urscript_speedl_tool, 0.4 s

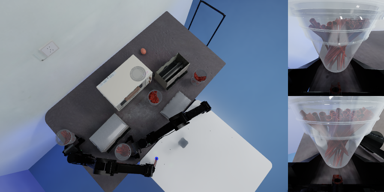R -133 1298 -59, -87 32 -37, -39 0 92, 86. L -545 1295 18, -61 32 73, 77 1 64, 86. Camera 1314, 0 96 26, 100 0 0

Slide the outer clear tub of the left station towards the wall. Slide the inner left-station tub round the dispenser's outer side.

speedl(in_tool([0.015, -0.024, 0.049, 0.13, -0.01, -0.02]), a=5) # right
rq_move(36) # right
speedl(in_tool([0.028, -0.005, 0.087, 0.09, -0.01, -0.02]), a=5) # left
rq_move(35) # left
